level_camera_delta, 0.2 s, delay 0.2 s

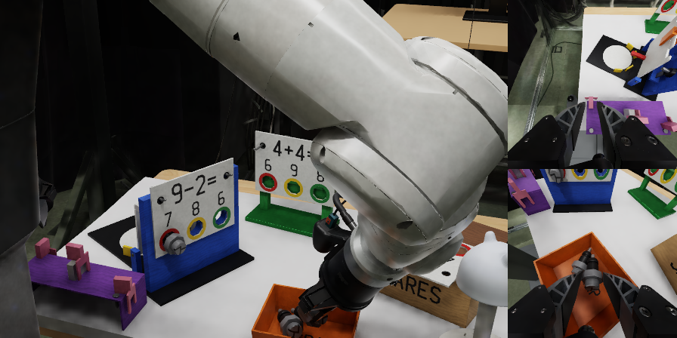R 91 560 729, -37 82 44, 76 0 65, 34. L -346 486 864, 16 89 44, 94 0 -33, 20. Camera 611, 0 42 91, 100 0 0

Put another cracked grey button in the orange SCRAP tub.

R499507501500500500466 L500500500500500500501
